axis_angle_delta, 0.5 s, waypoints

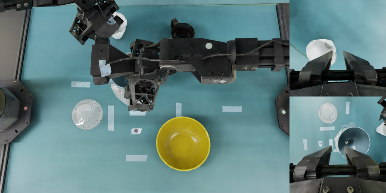R 29 49 197, 6 41 -91, 100 0 6, 29. L 244 148 71, 2 -20 -98, -69 70 -16, 25. Camera -168 -15 779, 28 5 -96, 2 -100 -4

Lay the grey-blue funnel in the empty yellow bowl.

right position: 0.1 0.3 -3.1; rotation: -1.00 -0.01 0.09 2.1; gripper: 3.0
left position: -0.4 1.4 6.7; rotation: -0.74 -0.66 0.13 1.7; gripper: 2.6
